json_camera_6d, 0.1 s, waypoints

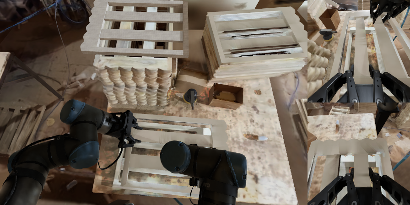R 175 249 678, 42 39 82, -8 91 -40, 50. L -63 136 735, 60 37 71, -8 91 -40, 50. Camera 829, -2 -41 -91
{"right": {"position": [0.175, 0.249, 0.678], "rotation": [0.903, -0.099, -0.419, -0.085, 0.914, -0.398], "gripper": 0.050}, "left": {"position": [-0.063, 0.136, 0.735], "rotation": [0.798, -0.179, -0.576, -0.084, 0.913, -0.399], "gripper": 0.050}}

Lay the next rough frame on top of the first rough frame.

{"right": {"position": [0.155, 0.258, 0.686], "rotation": [0.903, -0.095, -0.420, -0.094, 0.909, -0.406], "gripper": 0.011}, "left": {"position": [-0.080, 0.144, 0.744], "rotation": [0.798, -0.204, -0.567, -0.053, 0.913, -0.404], "gripper": 0.010}}
